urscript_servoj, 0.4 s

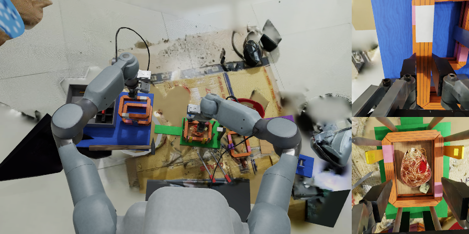R joints 10 69 -84 66 37 -37 -40, 504 -83 150, 0 9 -100, 100 -5 0, 64. L joints -16 -61 71 -52 -9 22 73, 591 243 263, -6 0 -100, -100 0 6, 16. Camera 71 31 1518, 33 1 -95, 6 -100 1
servoj([0.1779, 1.2079, -1.4593, 1.1459, 0.6429, -0.6418, -0.6907]) # right
rq_move(95) # right
servoj([-0.2855, -1.0613, 1.2422, -0.9097, -0.1627, 0.3899, 1.2657]) # left
rq_move(215) # left

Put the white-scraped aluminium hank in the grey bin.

rq_move(97) # right
servoj([-0.2947, -1.0549, 1.2426, -0.9243, -0.1601, 0.3919, 1.2700]) # left
rq_move(255) # left
